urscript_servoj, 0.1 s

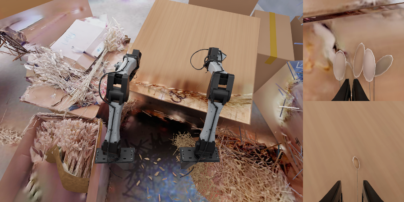R joints -11 138 107 -18 22 26, 582 -410 543, 51 -48 -71, -70 -71 -3, 24. L joints -11 141 118 -60 -24 -74, 505 197 519, 19 38 -91, 90 -44 0, 6. Camera -177 44 1455, 47 -1 -88, -1 -100 1
servoj([-0.1962, 2.4154, 1.8631, -0.3191, 0.3774, 0.4515]) # right
rq_move(193) # right
servoj([-0.2004, 2.4647, 2.0570, -1.0478, -0.4190, -1.2934]) # left
rq_move(240) # left

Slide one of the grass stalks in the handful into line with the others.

rq_move(192) # right
servoj([-0.1839, 2.4654, 2.0541, -1.0230, -0.4250, -1.2808]) # left
rq_move(246) # left
